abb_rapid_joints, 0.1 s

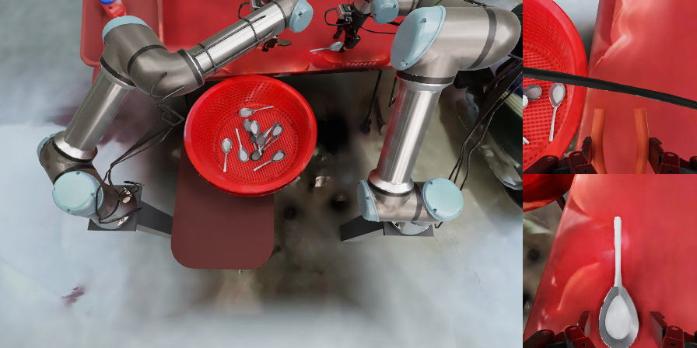R joints 89 -52 84 -118 -76 73, 679 -310 22, -6 25 -97, 96 28 1, 65. L joints 39 -32 34 -77 -83 27, 617 -7 96, -6 27 -96, 98 19 -1, 60. Camera -178 -25 977, 30 2 -95, 2 -100 -1
T_ROB_R: MoveAbsJ [89.4,-51.7,83.8,-118.0,-75.6,72.6], vmax, fine, tool0;
T_ROB_R: g_MoveTo 65.1;
T_ROB_L: MoveAbsJ [38.6,-32.0,33.5,-76.9,-82.7,26.9], vmax, fine, tool0;
T_ROB_L: g_MoveTo 60.5;

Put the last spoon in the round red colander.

T_ROB_R: MoveAbsJ [89.5,-51.3,83.9,-118.1,-75.7,72.7], vmax, fine, tool0;
T_ROB_R: g_MoveTo 25.6;
T_ROB_L: MoveAbsJ [38.6,-32.2,33.6,-76.9,-82.7,26.9], vmax, fine, tool0;
T_ROB_L: g_MoveTo 19.8;
